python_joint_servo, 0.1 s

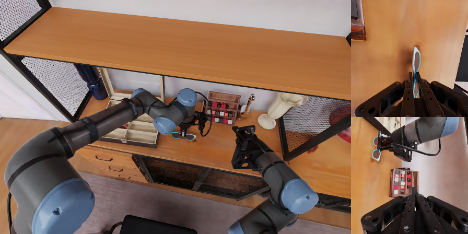R joints -50 -98 -132 24 77 -74, 574 -246 265, 81 39 -44, 47 3 88, 0. L joints -120 -141 -59 -70 90 56, 625 -37 47, 0 0 -100, -100 -5 0, 11. Camera 217 -73 855, 52 10 -85, 19 -98 0
right.servo_j([-0.873, -1.717, -2.310, 0.415, 1.341, -1.292])
right.gripper.move(0.000)
left.servo_j([-2.097, -2.461, -1.029, -1.221, 1.577, 0.980])
left.gripper.move(0.011)

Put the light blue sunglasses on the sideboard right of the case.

left.servo_j([-2.098, -2.462, -1.037, -1.212, 1.576, 0.979])
left.gripper.move(0.000)
